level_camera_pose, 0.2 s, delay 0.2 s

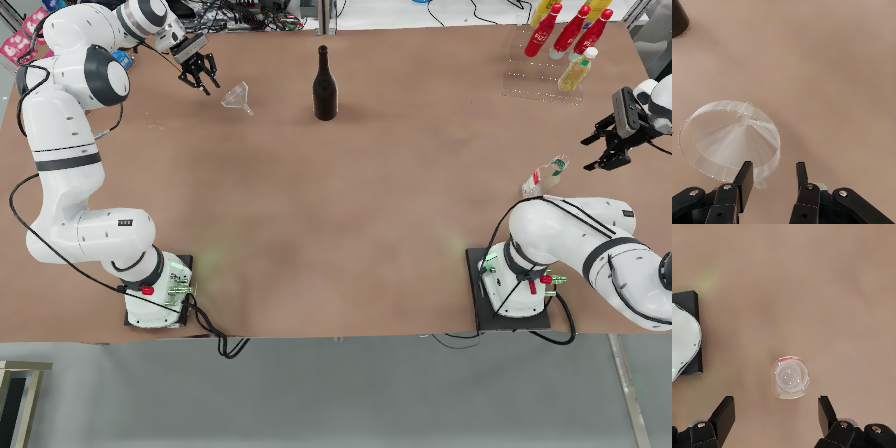R 670 897 555, -34 94 5, 13 -1 99, 75. L -433 1058 925, 43 82 -38, -65 -1 -76, 40. Camera 1158, 0 93 37, 100 1 0
R667724389466594505513499599075 L392764481543582462435499424040

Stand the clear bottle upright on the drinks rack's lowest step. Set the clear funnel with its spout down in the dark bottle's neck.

R666728392467594505513500599075 L393766480543582462435499424040
